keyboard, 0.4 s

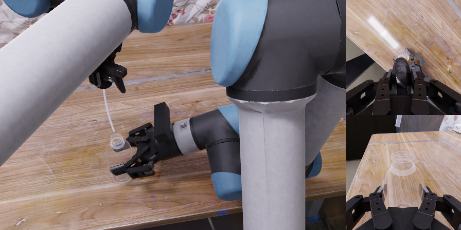R -125 779 615, -91 42 -2, -2 0 100, 56. L -134 530 626, 0 100 0, 56 0 83, 30. Camera 845, 0 72 70, 100 0 0

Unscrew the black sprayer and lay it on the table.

R> d25 r14 w11 e4 x40 L> a19 f5 w5 k4 q5 j7 x30
